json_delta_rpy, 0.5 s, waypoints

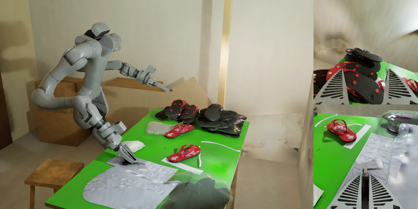R 357 -356 28, 66 11 -74, 16 -99 0, 18. L 355 264 222, 93 1 -36, 13 -94 31, 119. Camera 965 -1667 859, -32 88 -34, 94 34 0

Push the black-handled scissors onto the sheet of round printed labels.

{"right": {"position": {"x": -0.8, "y": 2.4, "z": 6.6}, "rotation": {"roll": 0.3, "pitch": 0.1, "yaw": 0.0}, "grip": 0.48}}
